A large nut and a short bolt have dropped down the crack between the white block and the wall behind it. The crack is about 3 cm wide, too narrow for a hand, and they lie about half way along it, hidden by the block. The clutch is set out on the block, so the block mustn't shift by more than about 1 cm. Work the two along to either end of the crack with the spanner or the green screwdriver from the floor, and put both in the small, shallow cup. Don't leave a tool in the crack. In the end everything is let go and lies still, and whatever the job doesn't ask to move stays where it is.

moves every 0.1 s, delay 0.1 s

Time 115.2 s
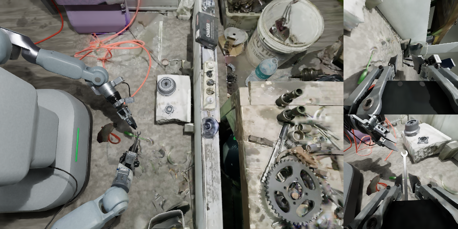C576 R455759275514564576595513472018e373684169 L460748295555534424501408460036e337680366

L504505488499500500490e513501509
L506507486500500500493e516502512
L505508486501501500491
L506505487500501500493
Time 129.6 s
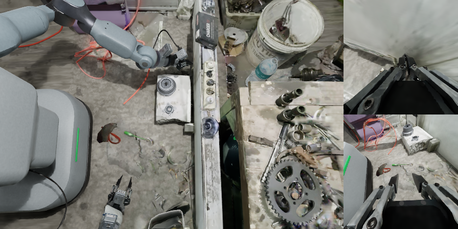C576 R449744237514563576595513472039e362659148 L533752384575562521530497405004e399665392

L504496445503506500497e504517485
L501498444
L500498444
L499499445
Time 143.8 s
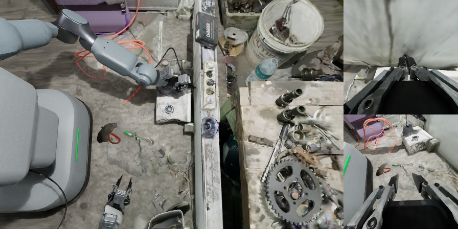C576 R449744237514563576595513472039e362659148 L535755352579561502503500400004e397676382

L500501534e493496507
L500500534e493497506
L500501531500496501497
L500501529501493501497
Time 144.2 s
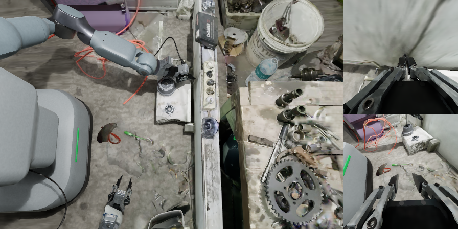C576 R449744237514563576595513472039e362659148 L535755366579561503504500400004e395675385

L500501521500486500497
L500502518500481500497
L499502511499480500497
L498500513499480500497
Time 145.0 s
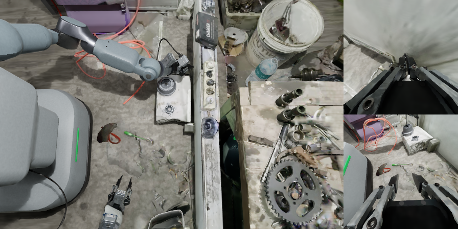C576 R449744237514563576595513472039e362659148 L533755382571561534543500410004e396681378

L493500516e491499504
L495500510e492501502
L498500502
hold
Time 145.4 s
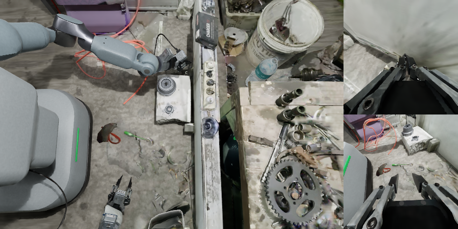C576 R449744237514563576595513472039e362659148 L530755389570562535544500410004e392680380

hold
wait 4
L499496499
L498491498
L485485499499500500497
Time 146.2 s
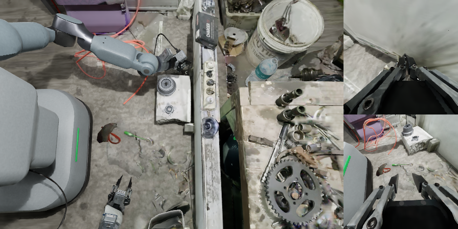C576 R449744237514563576595513472039e362659148 L530754389571562534544500410004e391680381

L474482499498499500497
L456485502496499500497
L445487502493500500497
L437489506494499501497
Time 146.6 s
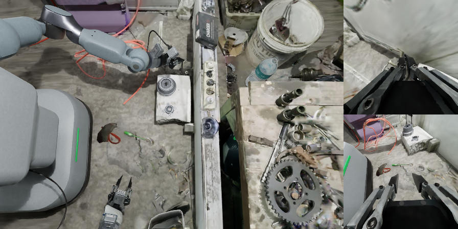C576 R449744237514563576595513472039e362659148 L516749390570564532545496411004e380674388

L437489505494499501497e448469522
L438493499491499502497e451467518
L438496497489498502497
L446501485484496503497
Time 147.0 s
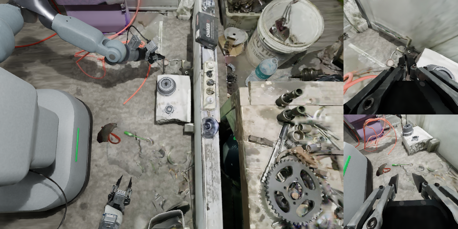C576 R449744237514563576595513472039e362659148 L491746392568568526547487413004e360661397

L450510473480495504497
L458514464476495504497
L461518461474494505497
L473522460474494505497e479510486
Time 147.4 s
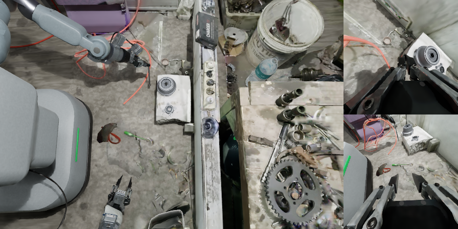C576 R449744237514563576595513472039e362659148 L472751381563577507555463425004e349652399

L482527457474494505497e484523481
L491529458474493505497
L496531458474493505497
L496533456474493505497
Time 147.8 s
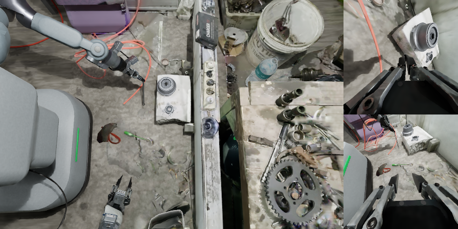C576 R449744237514563576595513472039e362659148 L465763363558580481563442449004e343659392

L495534456474493505497
L496533459475494505497
L496533462477494505497
L497533473485495504497e509526477
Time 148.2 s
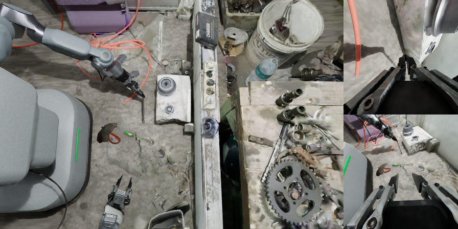C576 R449744237514563576595513472039e362659148 L463777344556571457570432479004e345672383

L497532482491497503497
L499530490496499501497
L500529494
L498524495500499501517
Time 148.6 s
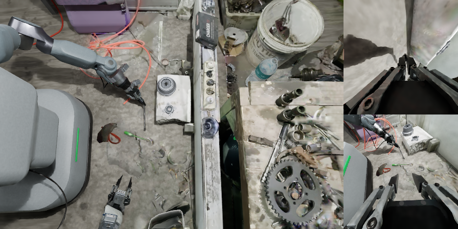C576 R449744237514563576595513472039e362659148 L463789336556567451572432489004e349680376

L498519495500499501517
L499511497500500501513e509501503
L499505498e508498507
hold
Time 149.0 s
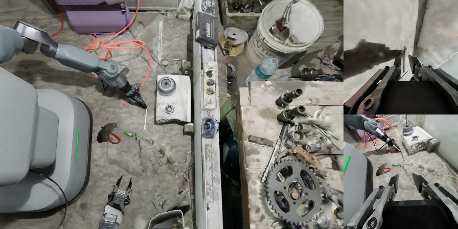C576 R449744237514563576595513472039e362659148 L462794335555567451573432490019e352682374

L499501500
hold
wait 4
L498495502
L496490503
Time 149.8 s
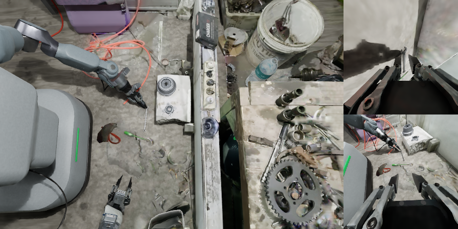C576 R449744237514563576595513472039e362659148 L462794335555568451573433489019e352681376

L494480510502502499500
L494473516504503498500
L500471528510507497500
L503472533514511496500e503470531
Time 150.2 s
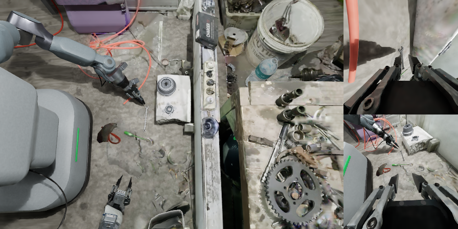C576 R449744237514563576595513472039e362659148 L460787341554570453572433483019e349675382

L508472540517514494500
L509475542519516494500
L510477542520516494500
L510476543520516494500
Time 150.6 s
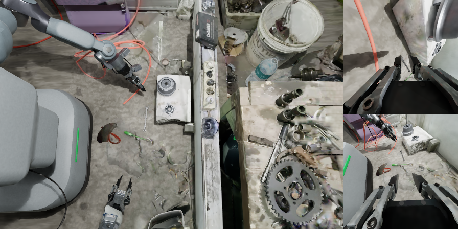C576 R449744237514563576595513472039e362659148 L464776358550577461560437452019e352662394

L510477542520516495500
L511478543520516495500
L519483539520516494508
L525489536520516494508
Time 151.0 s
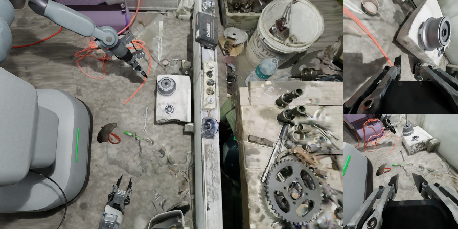C576 R449744237514563576595513472039e362659148 L469766376549584474541452422020e358651402

L534499529520515494511
L541506528520515495507
L546512520517513496500
L549514517515512496500
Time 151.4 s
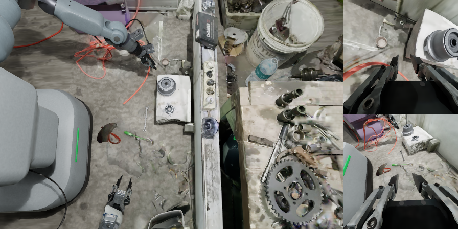C576 R449744237514563576595513472039e362659148 L484765388551585488517476404031e366654402

L549519509512509496500
L548523506509506497500
L547526501507505498500
L547526501507504499500
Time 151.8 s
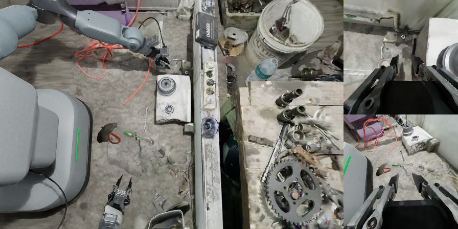C576 R449744237514563576595513472039e362659148 L504772390555584495503492400031e381666395

L543525501505503499500
L538525502504503499500
L527524505503501500500
L519521504
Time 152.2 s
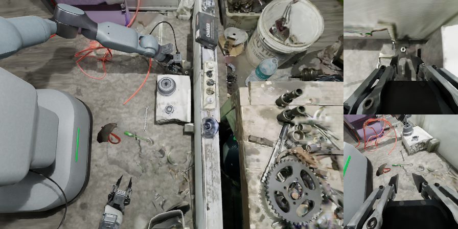C576 R449744237514563576595513472039e362659148 L521782389556583498498499400031e398674385

L511515504
L507510503
L503506502
L501503500
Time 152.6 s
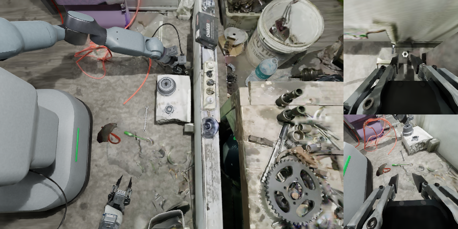C576 R449744237514563576595513472039e362659148 L526787390556583499498500400031e406676379

hold
hold
L500500497
L500500497
L500500498
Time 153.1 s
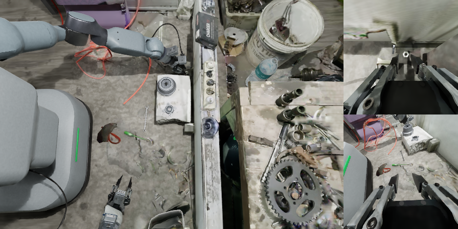C576 R449744237514563576595513472039e362659148 L526788390556583499499500400031e407676378

hold
hold
L501503499
L503505498
L503504499
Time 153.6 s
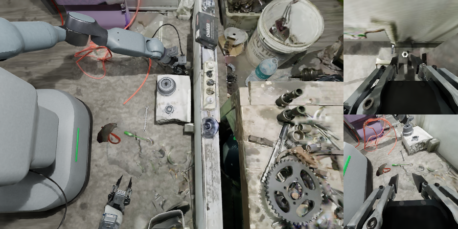C576 R449744237514563576595513472039e362659148 L526788389556583499498500400031e407676378

L503504501
L502506502
L501505501
L500504502
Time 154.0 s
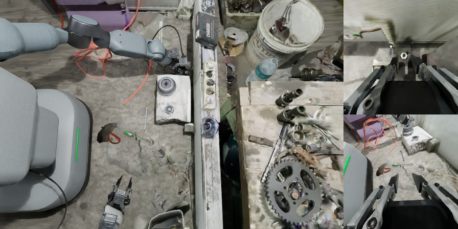C576 R449744237514563576595513472039e362659148 L527790389556583499498500400031e410677375

L500503502
L500504501
L500504501
L500504501
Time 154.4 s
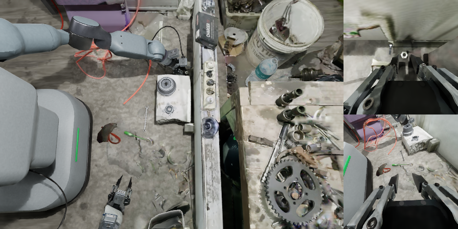C576 R449744237514563576595513472039e362659148 L527792389556583499498500400031e411677374

L500504501
L499505501
L500500500
L500500500500500500500
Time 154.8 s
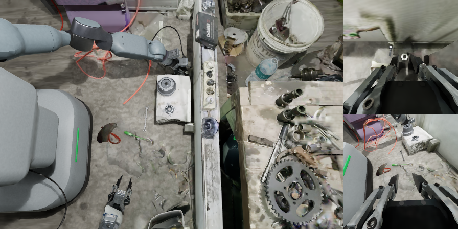C576 R449744237514563576595513472039e362659148 L529792389557582499498500400031e412677373

hold
L499501501
L499501501500500500468
L499501500500500500469
